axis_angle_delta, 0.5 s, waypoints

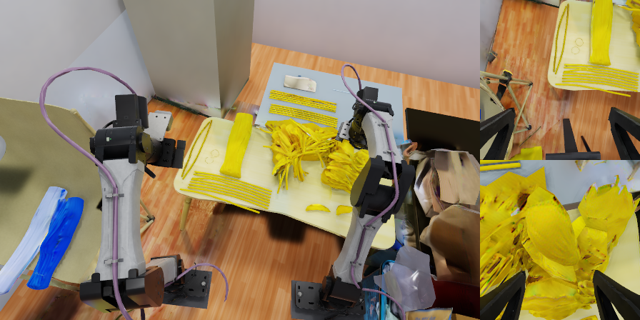R 500 -320 128, 24 -19 -95, -36 -93 10, 66. L 274 267 316, 49 -2 -87, -4 -100 0, 90. Camera -84 42 919, 51 3 -86, 10 -100 2

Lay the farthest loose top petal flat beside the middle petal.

right position: 3.2 -0.3 0.5; rotation: -0.11 0.13 0.99 11.5; gripper: 6.6
left position: 0.0 0.0 0.0
